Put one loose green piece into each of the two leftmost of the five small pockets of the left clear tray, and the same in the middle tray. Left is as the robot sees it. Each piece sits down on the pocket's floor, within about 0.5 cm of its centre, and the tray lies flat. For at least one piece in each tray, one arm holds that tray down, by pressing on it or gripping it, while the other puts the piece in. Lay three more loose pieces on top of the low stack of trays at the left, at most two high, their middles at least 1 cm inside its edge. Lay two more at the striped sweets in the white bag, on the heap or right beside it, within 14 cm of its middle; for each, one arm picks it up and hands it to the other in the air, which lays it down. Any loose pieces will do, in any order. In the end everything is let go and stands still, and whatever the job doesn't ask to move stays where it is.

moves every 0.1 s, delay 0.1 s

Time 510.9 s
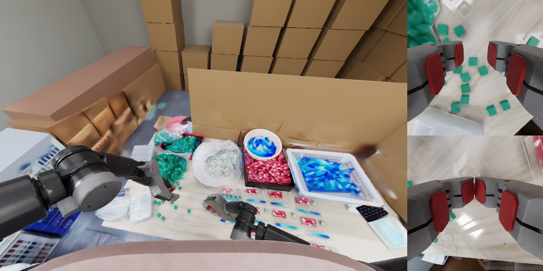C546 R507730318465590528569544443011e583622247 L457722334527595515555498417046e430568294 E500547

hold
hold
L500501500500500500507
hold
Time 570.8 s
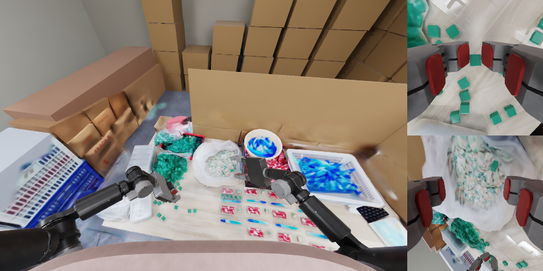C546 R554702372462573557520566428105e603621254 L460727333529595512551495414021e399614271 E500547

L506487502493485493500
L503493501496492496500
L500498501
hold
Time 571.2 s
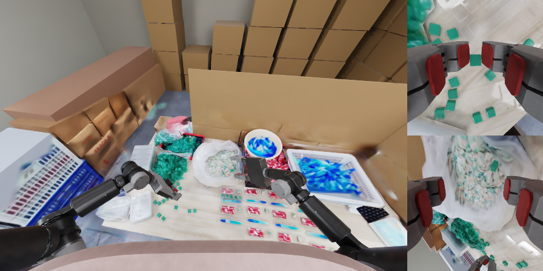C546 R554702372462573557520566428105e603621254 L462722334534593510563484424021e399613271 E500547

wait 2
L505498500499496498500e501501499
L516493500495486493500e505503495
L527487500489475487500e511505491
L534482500484467483500e516506488
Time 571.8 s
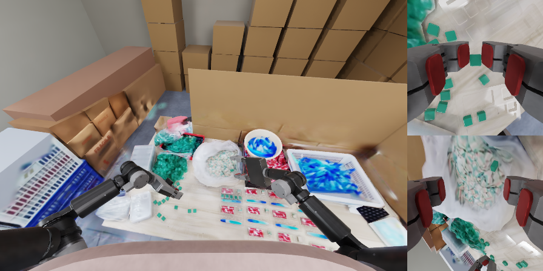C546 R554702372462573557520566428105e603621254 L466720334539591510572476435021e400614270 E500547

L536480500481463481500e517507485
L534480500480463480500e518507483
L526483500480467482500e517505484
L519486500483473486500e514503488
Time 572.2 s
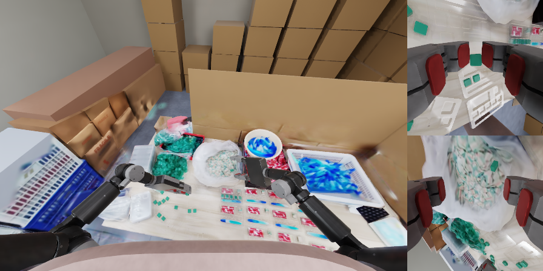C546 R554702372462573557520566428105e603621254 L480712334558580512581443490021e407616264 E500547

L512491500489484491500e509502492
L505497499496494496500e504500497
hold
hold
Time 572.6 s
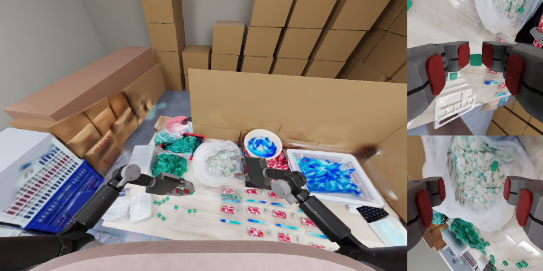C546 R554702372462573557520566428105e603621254 L484709334564575514574434514021e410617261 E500547

hold
hold
R499499499501498499500e503500500
R494496496505491497500e512500498
R487494489509483494500e523499494
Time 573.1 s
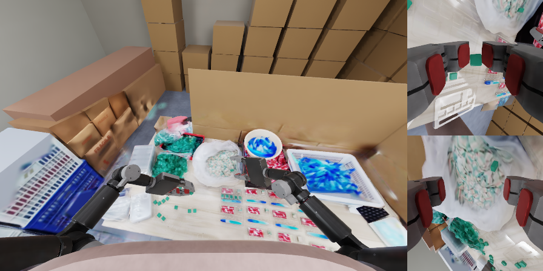C546 R553701371461573557524567430105e605621253 L484709334565575514574434514021e411617261 E500547

R479495477512477492500e533498492
R471498462513472492500e539495489
R466503444512468493500e542492489
R465506430510468495500e541488490
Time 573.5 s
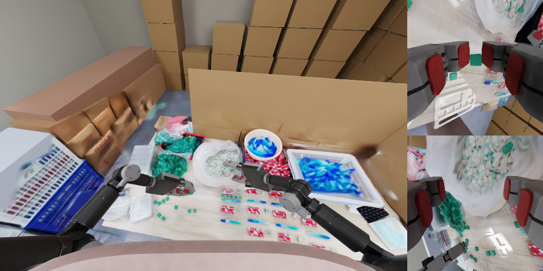C546 R542699359448567553553574458105e619620250 L484709334565575515574434514021e411617261 E500547

R467508418508469496500e540486490
R473509414506473498500e536484491
R480507420504478500500e531485492
R488506435502483500500e522487495
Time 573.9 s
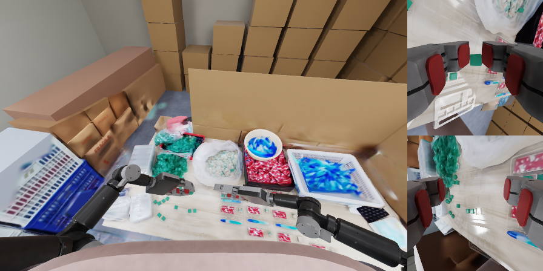C546 R528701326431564535566575494106e634615246 L484709334565575514574434514021e411617261 E500547

R495503462500491500500e512492497
R499501485500497501500e505497498
R500500497
hold
